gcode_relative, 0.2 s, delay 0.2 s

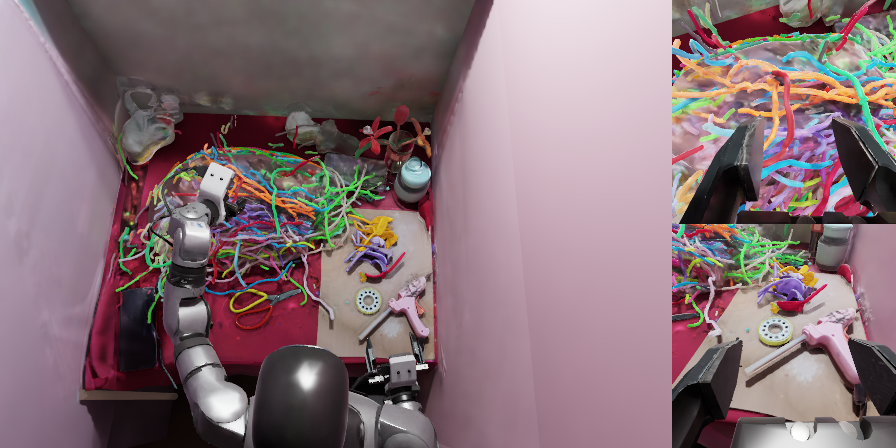R 160 -138 95, 92 18 -33, 19 -98 -1, 80. L 427 203 170, 64 -25 -72, -35 -94 1, 49. Camera 42 -20 1108, 34 1 -94, 5 -100 1

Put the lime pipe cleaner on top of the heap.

T2 G91 G1 X-33.6 Y-34.8 Z5.9 A-1.0 B-3.9 C-10.3 S50.2
